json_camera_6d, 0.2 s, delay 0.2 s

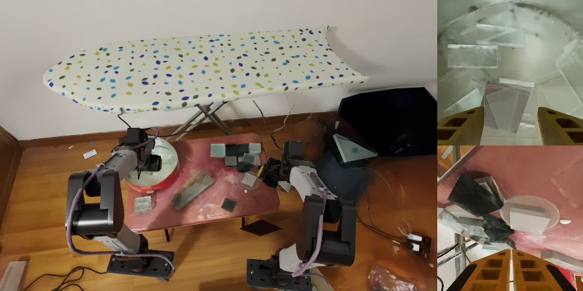R 165 111 895, -41 14 90, -43 84 -33, 0. L -279 77 934, -2 19 98, 100 1 2, 47. Camera 868, 2 -57 -82
{"right": {"position": [0.165, 0.111, 0.895], "rotation": [0.802, 0.524, 0.287, -0.430, 0.840, -0.332], "gripper": 0.000}, "left": {"position": [-0.279, 0.077, 0.934], "rotation": [0.002, -0.981, 0.194, 1.000, 0.006, 0.020], "gripper": 0.047}}

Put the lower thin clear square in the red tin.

{"right": {"position": [0.165, 0.111, 0.895], "rotation": [0.801, 0.524, 0.289, -0.429, 0.840, -0.332], "gripper": 0.000}, "left": {"position": [-0.279, 0.076, 0.933], "rotation": [0.002, -0.981, 0.193, 1.000, 0.006, 0.020], "gripper": 0.065}}
